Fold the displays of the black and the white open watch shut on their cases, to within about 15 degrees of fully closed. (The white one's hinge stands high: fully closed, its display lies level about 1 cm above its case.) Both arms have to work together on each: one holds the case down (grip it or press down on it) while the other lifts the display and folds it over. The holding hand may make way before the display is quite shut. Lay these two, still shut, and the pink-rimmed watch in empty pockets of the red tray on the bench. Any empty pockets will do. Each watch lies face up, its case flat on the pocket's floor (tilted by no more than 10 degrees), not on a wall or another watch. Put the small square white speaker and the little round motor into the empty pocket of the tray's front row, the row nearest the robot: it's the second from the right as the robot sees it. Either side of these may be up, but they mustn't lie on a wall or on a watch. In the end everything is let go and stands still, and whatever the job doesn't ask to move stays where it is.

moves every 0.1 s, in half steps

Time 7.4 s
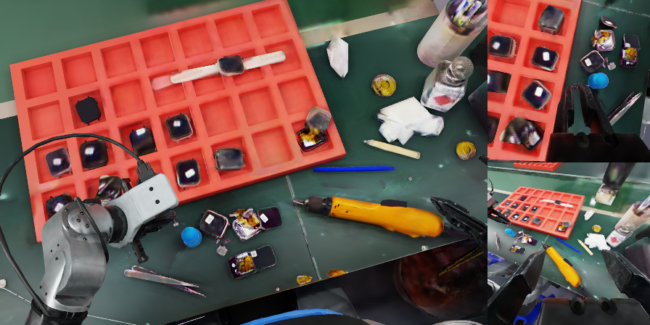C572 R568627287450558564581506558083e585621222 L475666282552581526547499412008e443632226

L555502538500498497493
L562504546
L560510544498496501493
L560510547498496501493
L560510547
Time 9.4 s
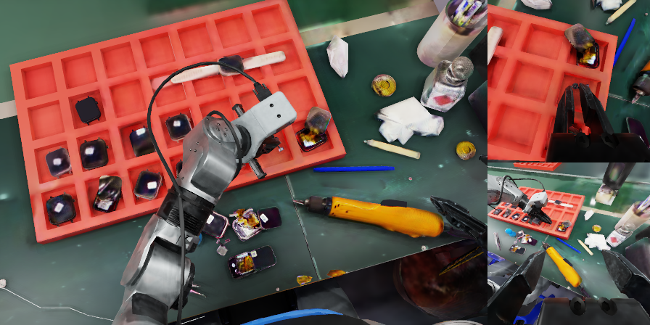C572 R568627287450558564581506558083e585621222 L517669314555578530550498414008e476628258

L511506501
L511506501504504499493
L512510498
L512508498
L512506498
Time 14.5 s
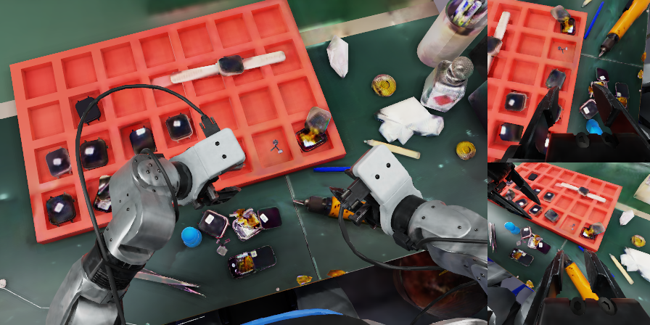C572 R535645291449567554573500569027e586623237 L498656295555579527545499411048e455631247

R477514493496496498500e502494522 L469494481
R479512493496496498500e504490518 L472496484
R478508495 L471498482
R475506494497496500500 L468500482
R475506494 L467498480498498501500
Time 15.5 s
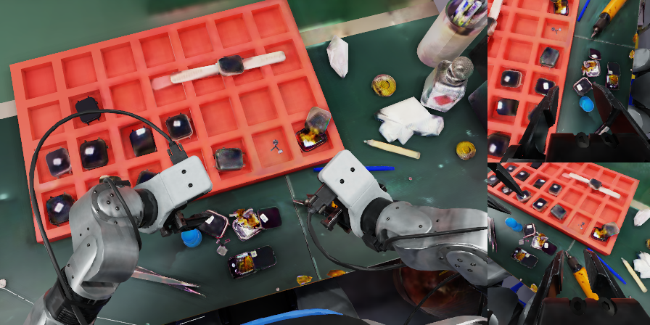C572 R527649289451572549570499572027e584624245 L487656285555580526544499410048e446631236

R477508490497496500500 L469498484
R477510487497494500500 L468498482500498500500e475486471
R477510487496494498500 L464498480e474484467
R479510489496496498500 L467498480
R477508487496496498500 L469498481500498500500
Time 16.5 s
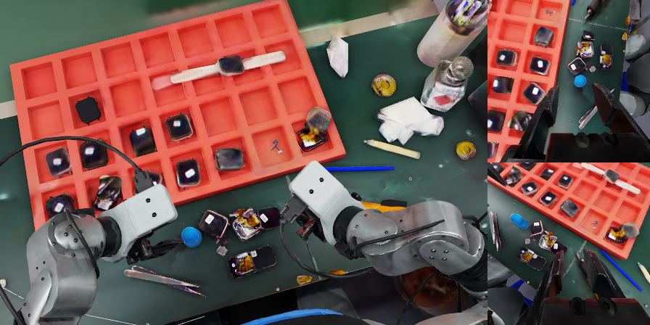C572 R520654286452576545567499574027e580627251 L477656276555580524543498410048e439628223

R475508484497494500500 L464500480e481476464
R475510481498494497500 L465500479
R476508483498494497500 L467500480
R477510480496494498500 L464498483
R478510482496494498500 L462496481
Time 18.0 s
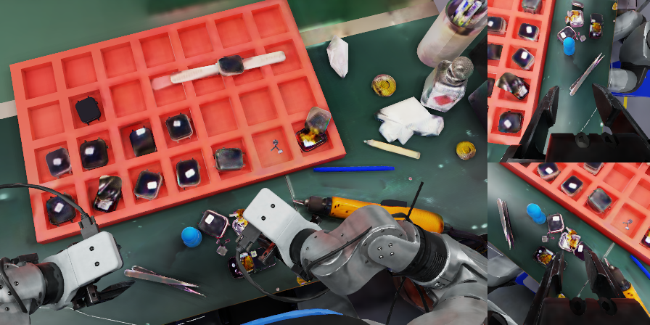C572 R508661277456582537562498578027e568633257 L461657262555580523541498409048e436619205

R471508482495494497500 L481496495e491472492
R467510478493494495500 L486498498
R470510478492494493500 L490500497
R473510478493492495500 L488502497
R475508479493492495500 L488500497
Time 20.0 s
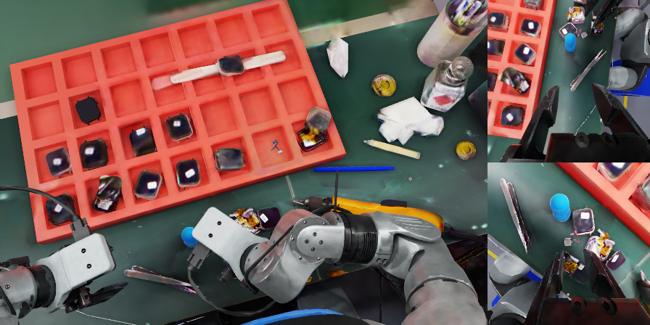C572 R496669269468592524558499582027e553633266 L459657261554581523542498409048e435614204

R483498491499494498500e483486521
R487496493e487482523
R491496492
R493496491
R491492495
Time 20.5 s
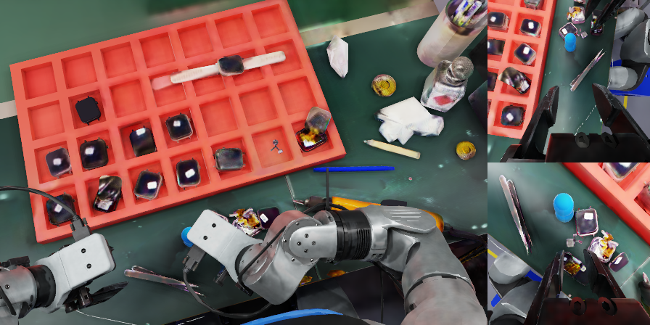C572 R496669269470592523557498582027e552632268 L459657261554581523542498409048e435614204

R492492496
R492492496
R493494498
R495494497
R496496498
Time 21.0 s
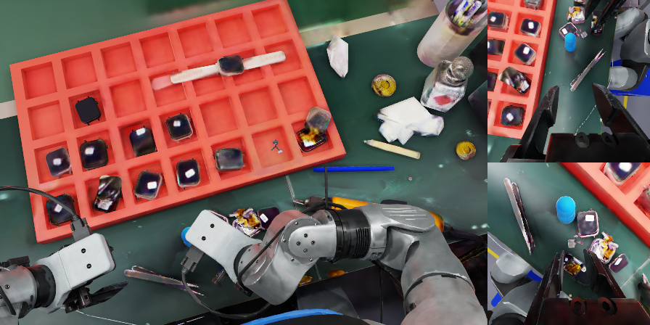C572 R495669268468592523556499583027e552631269 L459657261554581523542498409048e435614204

hold
hold
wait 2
R497510502499496498500
R495520504499492498500
R498524507502492499500
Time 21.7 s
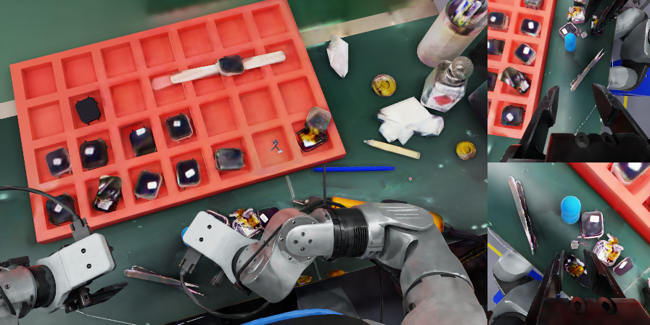C572 R494670268467592520553501585027e551631269 L459657261554581523542498409048e435614204

R497524510
R496524508502498499500
R501520507
R501518504
R501518504
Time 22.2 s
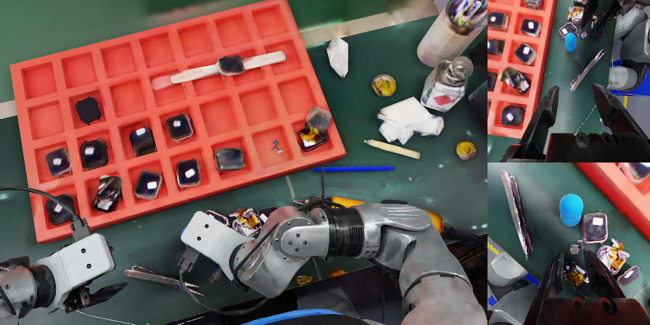C572 R493673269467592520552500586027e551632269 L459657261554581523542498409048e435614204

R499516506
R499514506e497512487
R501510504e499512486
R504506505
R505506506
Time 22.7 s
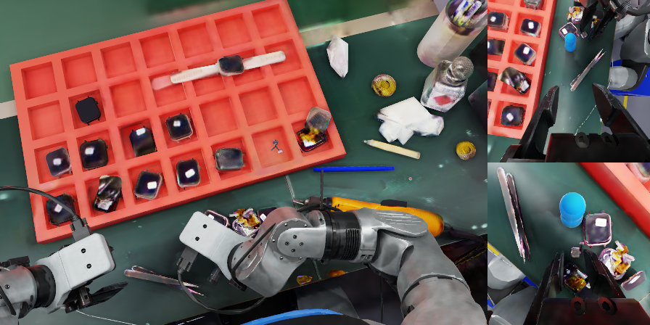C572 R492675269467592519551501586027e550633267 L459657261554581523542498409048e435614204

R505506503
R505506503502500499473
R505504503502500499473
R505504496499498498486
R505504496499500498488
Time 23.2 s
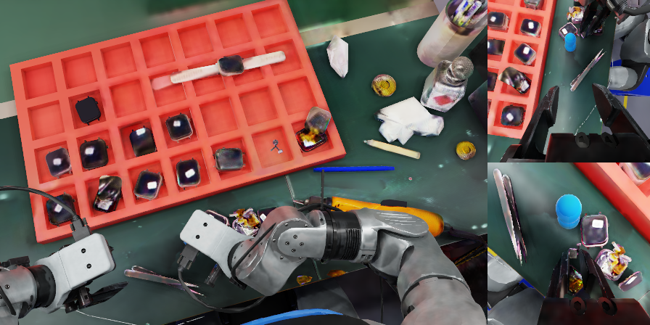C572 R492675270467592521552499586013e550633267 L459657261554581523542498409048e435614204

R503504495499500498488
R502504496499500498488
R500502497
R498500497
R496498498
R495498497
R493492498
R493486498
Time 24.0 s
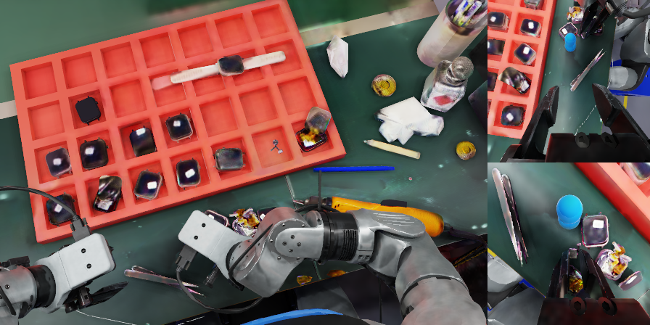C572 R492675269468592521552499585013e549633267 L459657261554581523542498409048e435614204

R493474498
R492464503e490500503
R490462503e490498503
R490472503
R494484502
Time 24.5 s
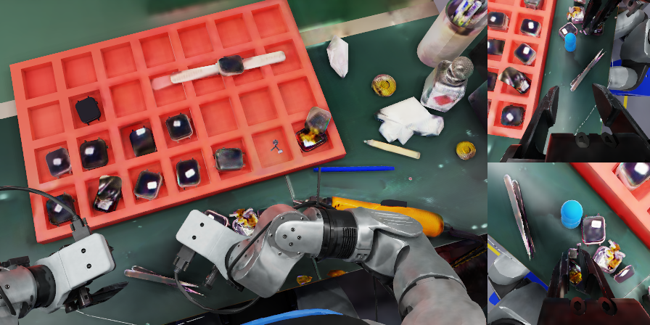C572 R492671269469593520552499586013e548633267 L459657261554581523542498409048e435614204

R492486503
R491488505
R491490505
R491490505
R492492503
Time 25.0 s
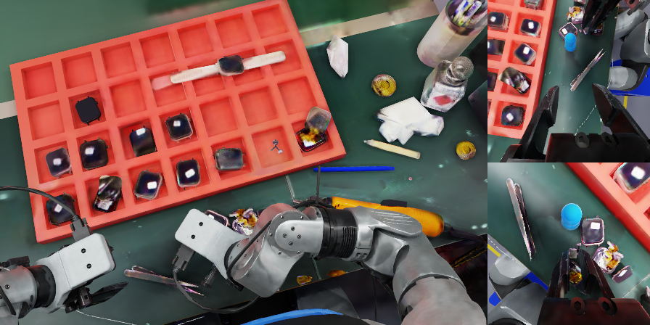C572 R492670269468593520551499586013e548633268 L459657261554581523542498409048e435614204

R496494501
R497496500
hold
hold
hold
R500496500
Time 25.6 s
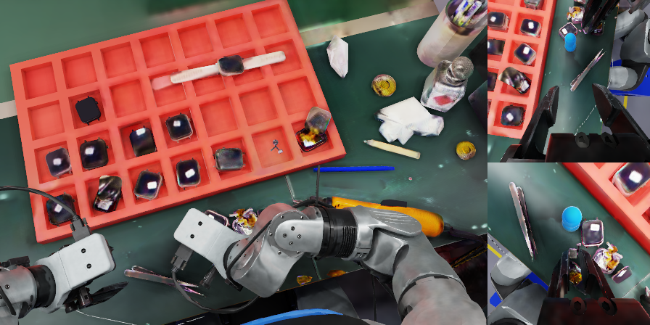C572 R491670269467592520552499586013e548633268 L459657261554581523542498409048e435614204

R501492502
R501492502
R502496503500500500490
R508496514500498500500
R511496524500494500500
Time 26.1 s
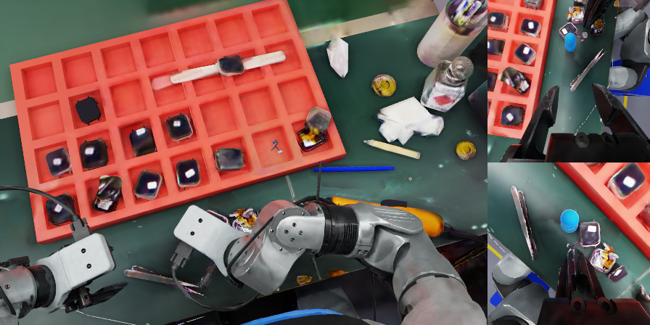C572 R491668271467592521551499586000e548632269 L459657261554581523542498409048e435614204

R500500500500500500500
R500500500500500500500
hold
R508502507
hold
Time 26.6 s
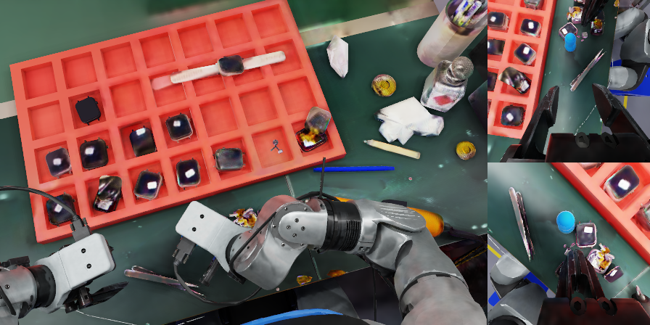C572 R492668271466592521551499586000e548632269 L459657261554581523542498409048e435614204

hold
R506502498499508498526
R506504495499516498526
R508504491498524497519
R505504491499518498500
R505504491498518497500
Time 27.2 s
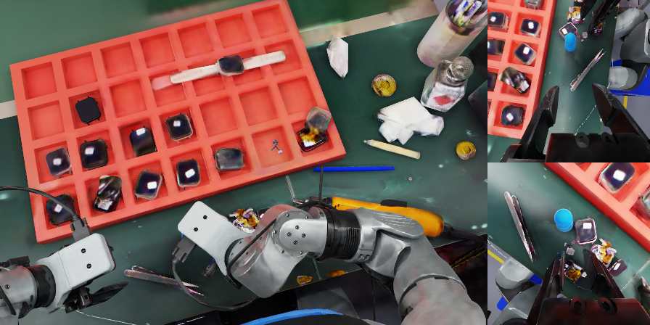C572 R492668271469592523560500580025e548633267 L459657261554581523542498409048e435614204

R507504489498520497500e500502497
R508504488498524497500e502502496
R507504489498518497500
R505504491499520498500
R507506487498522497500
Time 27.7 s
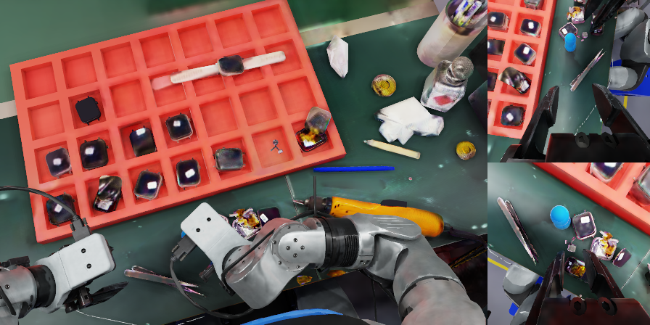C572 R493668269475593527572499570025e548634267 L459657261554581523542498409048e435614204

R507506487498524497500
R508506491498520497500
R507508489496510498500
R505506493
R502502499
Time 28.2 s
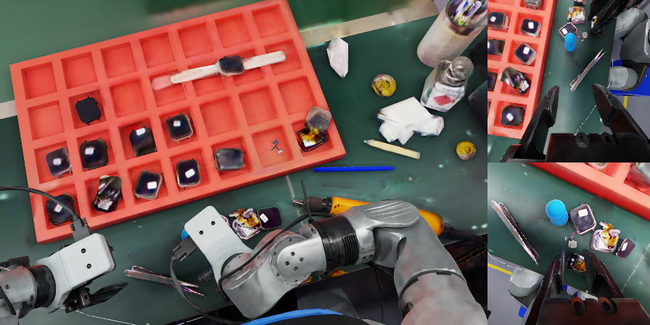C572 R494669268479594528578499562025e548631270 L459657261554581523542498409048e435614204

hold
hold
R500512503
R498520504
R499520506
R499522508
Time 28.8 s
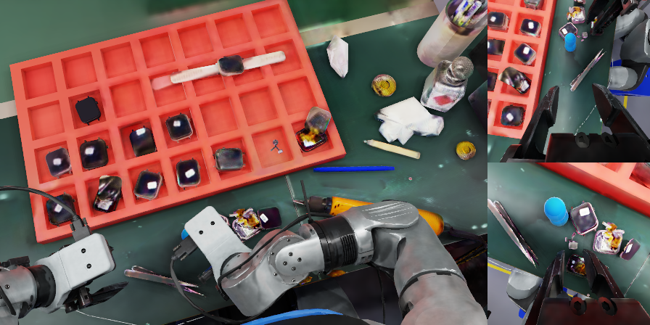C572 R494671268479594528578499562025e548631270 L459657261554581523542498409048e435614204

R498522507
R498518507
R498516504
R498516504
R498514504
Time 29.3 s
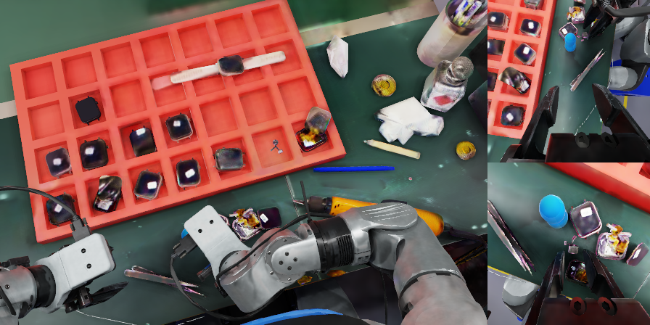C572 R493674269479594528578499562025e548631269 L459657261554581523542498409048e435614204

R498514504
R500510503e501510489
R501506502e503510488
R504506502
R504506502
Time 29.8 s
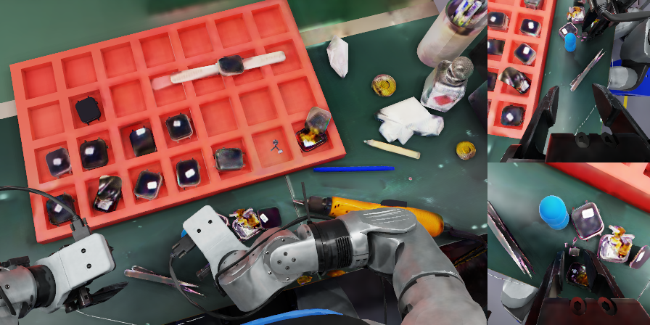C572 R493675269478594528578500563026e548632268 L459657261554581523542498409048e435614204

R504506502502502499474
R504506502502502499474
R504506499499500498486
R503506498499500498487
R503506498499500498487
R504492499
R504480499
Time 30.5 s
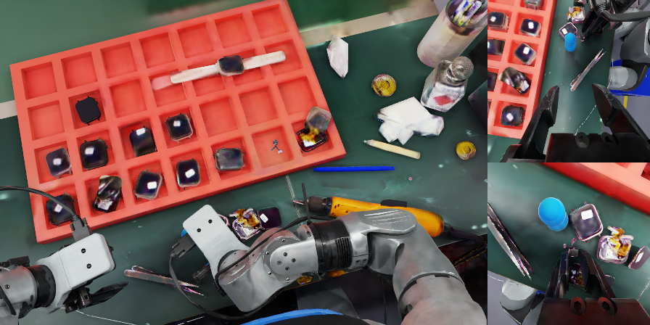C572 R493675269479593529578499562014e548633268 L459657261554581523542498409048e435614204

R504482499
R497474500
R498468501
R497472500
R497484500
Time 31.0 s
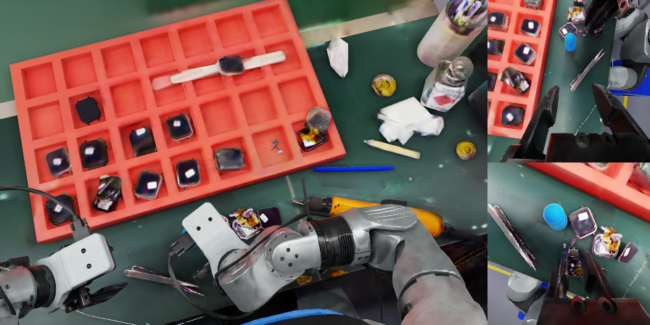C572 R493670269479594528579499562014e547632269 L459657261554581523542498409048e435614204

R498492501
R497494500
R497494500
R497494502
R498496501
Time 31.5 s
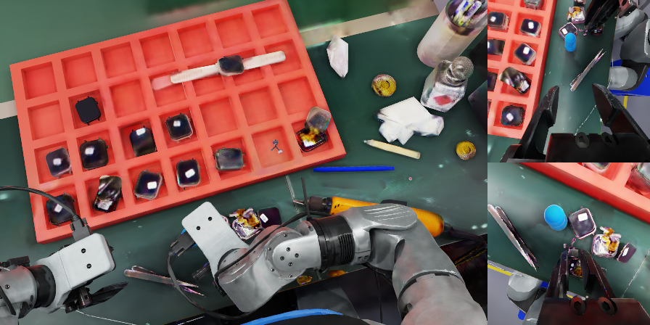C572 R493670269479593529578499562014e547632269 L459657261554581523542498409048e435614204

R498498501
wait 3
R500496500
R500494500501500502490
R501492502
R501494502
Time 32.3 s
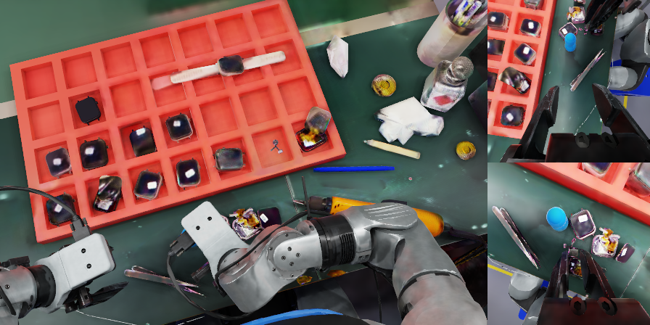C572 R493669269478593529578499562014e548631270 L459657261554581523542498409048e435614204

R506494513505496503490
R510494523507490505490
R511492530509486508490
R507490525508486507490
R505490526508484507490
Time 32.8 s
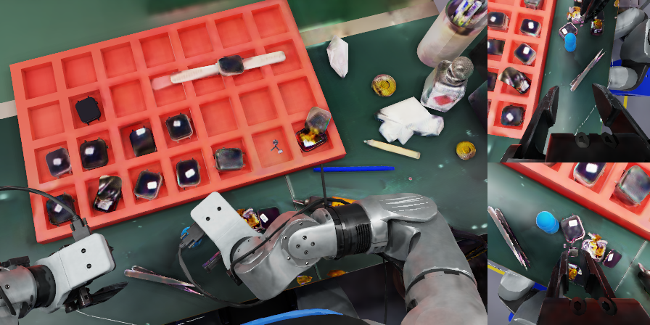C572 R496667274473591530573499568014e552628272 L459657261554581523542498409048e435614204

R508492529507484505490
R510494533505484506490
R509494531505484506490
R510494533505484506490
R507494528507486505490
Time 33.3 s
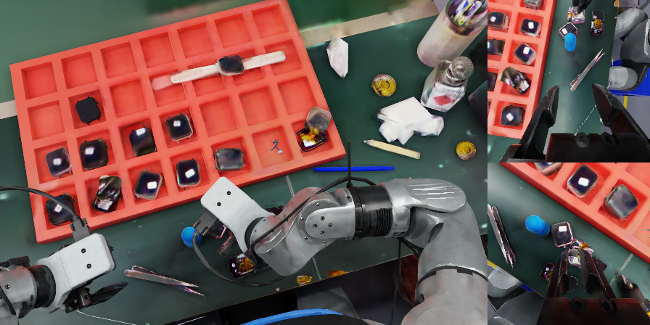C572 R498667279467590529566500575014e558623275 L459657261554581523542498409048e435614204

R508496529505486503490
R509496531504486502490
R514496537503486500490
R514498537500486500490
R514498540502486499490e513488500
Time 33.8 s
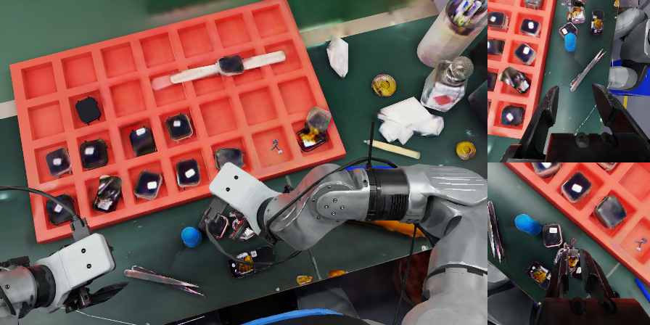C572 R501666285462589524555501583014e562618277 L459657261554581523542498409048e435614204

R513498536503488500490e509494498
R514498537503488500490
R517500538503488500490
R518500542503488498490
R515498542504488499490
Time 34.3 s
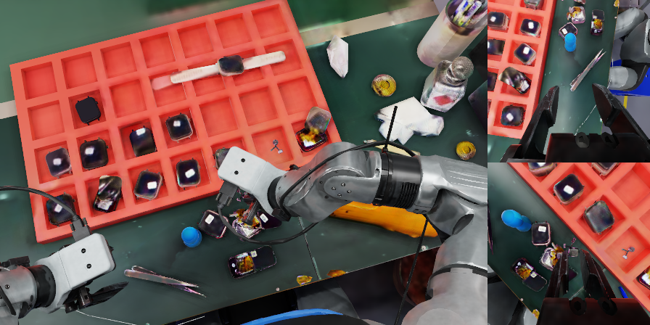C572 R503666291459589520546501589014e564615277 L459657261554581523542498409048e435614204

R516498543504486499490
R517500538502488499490
R517500538502488496490
R518498539501488494490
R519498541501490492490
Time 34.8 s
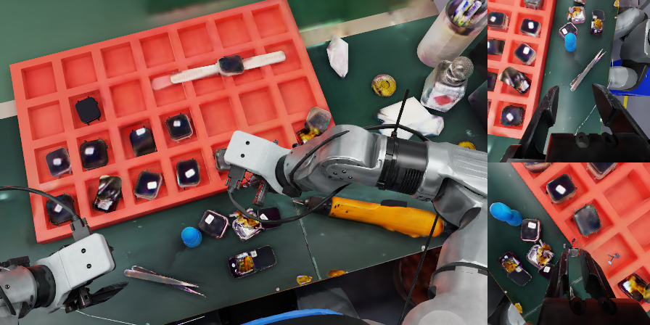C572 R506666297458590514535502594014e564611279 L459657261554581523542498409048e435614204

R521500542501490492490
R519500541501490492490
R519498541501490492490
R518498542504490492490
R515498539502490493490
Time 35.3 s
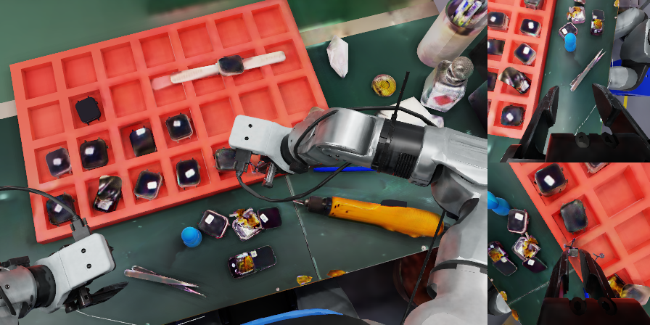C572 R509666303462592508526502597014e562607281 L459657261554581523542498409048e435614204

R513500536502492493490
R513498533502492493490
R511498530503494495490
R511498530505498496490
R508500527
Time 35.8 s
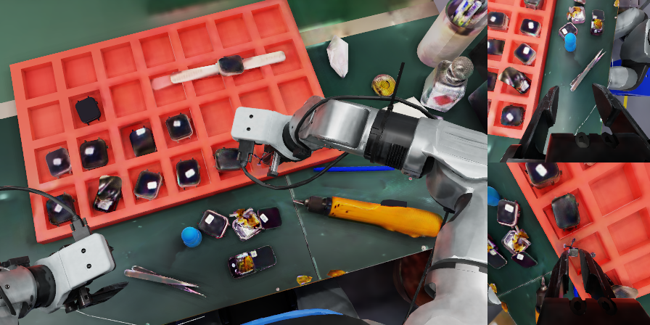C572 R511667306466594505520502598014e559605283 L459657261554581523542498409048e435614204

R508500527504500499490
R507500525
R506502523
R505500522
R502502519
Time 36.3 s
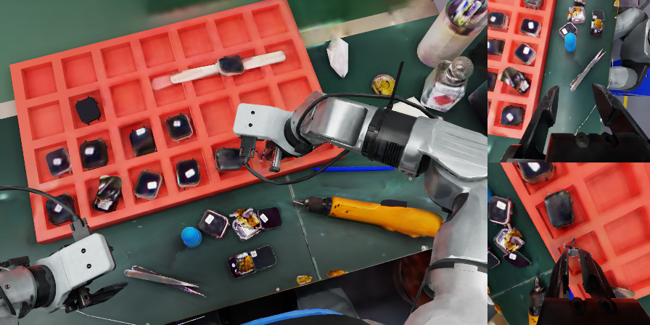C572 R511668308466594505519502598014e559605283 L459657261554581523542498409048e435614204

R505504516
R504506515
R506506513
R506508513
R506508513
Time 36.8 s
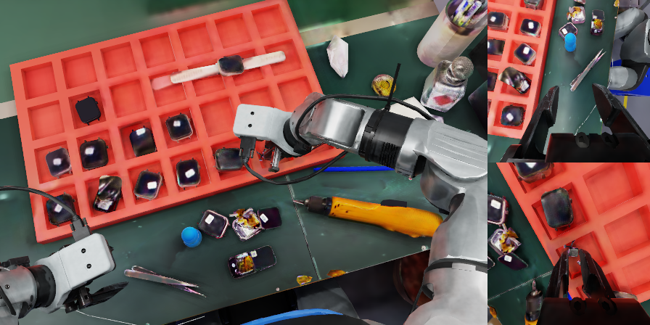C572 R511670309466594505519502598014e558606283 L459657261554581523542498409048e435614204

R507508512
R507508512
R504508512
R506504513
R506500513
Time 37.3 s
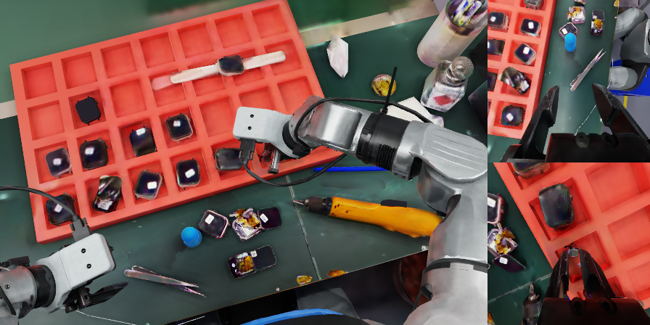C572 R511672309465594505519502598014e558608283 L459657261554581523542498409048e435614204

R507498512504502499514
R507500512503502498509
R507498512503502498506
R506498511
R502498506
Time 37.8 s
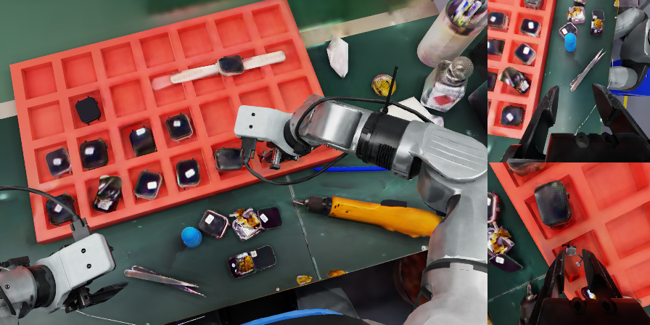C572 R512672310466594506520501598023e558608283 L459657261554581523542498409048e435614204

R502498506
R501498504
hold
hold
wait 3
R500488500
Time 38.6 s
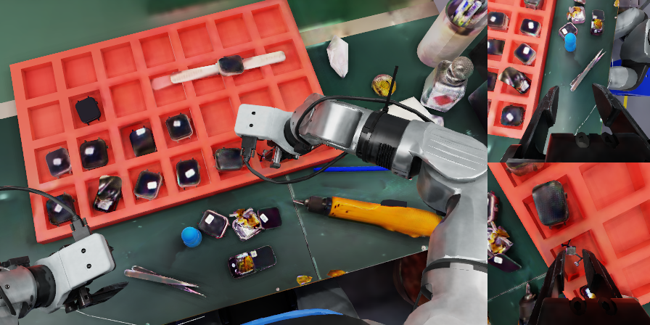C572 R512672310467594507520500598023e558607283 L459657261554581523542498409048e435614204

R500476500
R496470495
R494478489
R493486488
R490488485
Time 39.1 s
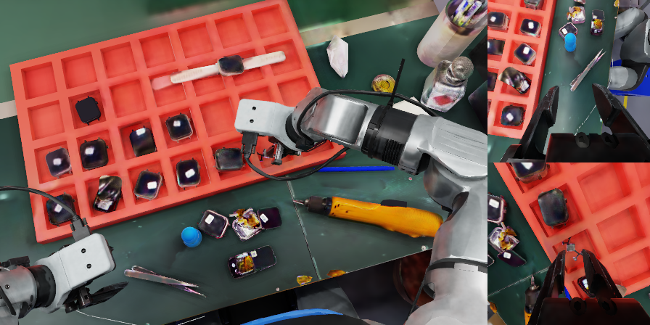C572 R512667310467594507520499598023e559605283 L459657261554581523542498409048e435614204

R489488483
R484490477498502504524
R482492471499506506524
R478494466499506506514
R485498468497506502500
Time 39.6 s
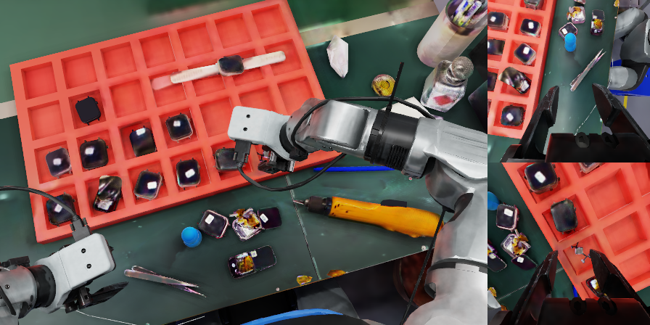C572 R509665307466594509522498598046e560605283 L459657261554581523542498409048e435614204

R484498470497506502500
R480502465497506505500
R479502461497506505500
R479502461497506505500
R479500461497506505500
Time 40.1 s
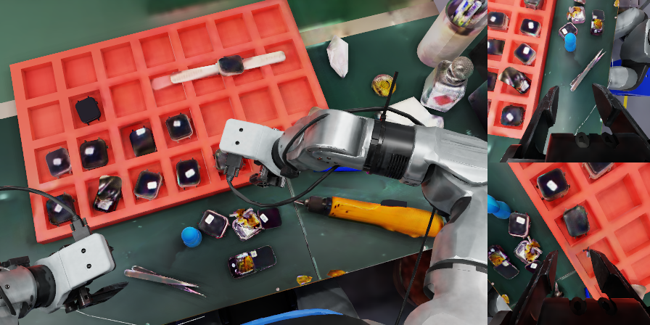C572 R506665301465593512528498596046e560608282 L459657261554581523542498409048e435614204

R478502459497506505500
R481502466497504505500
R483502465497504505500
R483502465498506504500
R479502458495506504500e491534489
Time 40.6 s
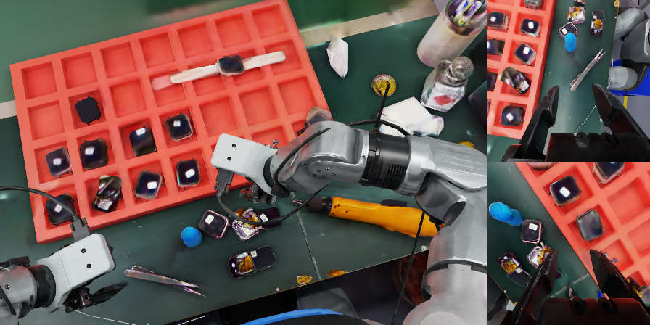C572 R502665295463592515532498595046e559612281 L459657261554581523542498409048e435614204

R478500459495506504500e491536489
R480500462497504505500
R483498465498504504500
R483500462498504504500
R487502467
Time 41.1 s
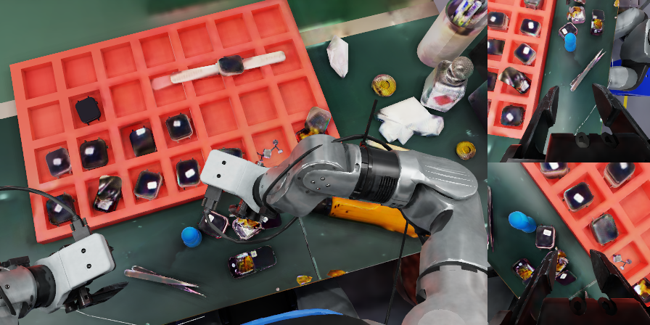C572 R499665290462591517536497593046e557617279 L459657261554581523542498409048e435614204

R489502470495502504500
R488502472495504504500
R485502468495504504500
R485500468495502504500
R486500470495502504500
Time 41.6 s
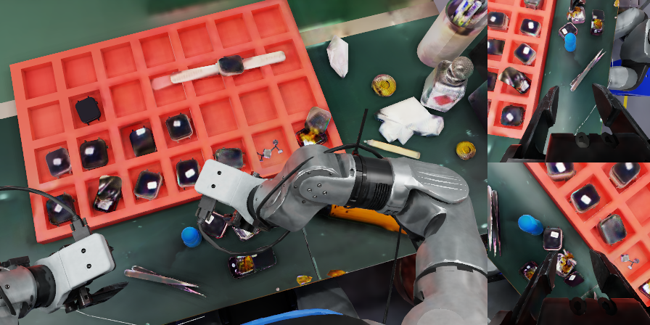C572 R497665287462590519539497592046e556620278 L459657261554581523542498409048e435614204

R488502472495502504500
R489504473494500505500
R490504472495500504500e494524487
R492504473e493524485
R491500476
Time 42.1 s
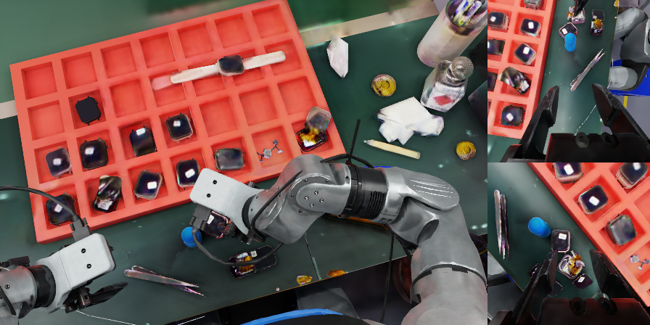C572 R495666284461590520541498591046e555623276 L459657261554581523542498409048e435614204

R494500479497500502500
R492502473495500504500
R492502473495500504500
R489500473495500504500
R490502472494500502500
